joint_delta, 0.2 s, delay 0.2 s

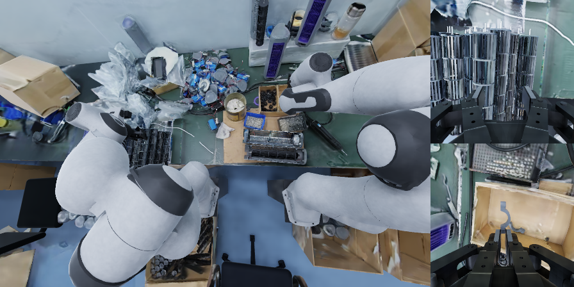R joints -24 7 29 -145 -11 168 50, 521 -199 129, 27 4 -96, -95 -15 -28, 6. L joints 54 -24 -3 -154 -3 129 5, 241 549 229, 1 -2 -100, 5 -100 2, 47. Camera 47 31 939, 22 18 -96, 4 -98 -17

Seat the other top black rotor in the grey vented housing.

R500500500500500500500494 L513535516531525511539501
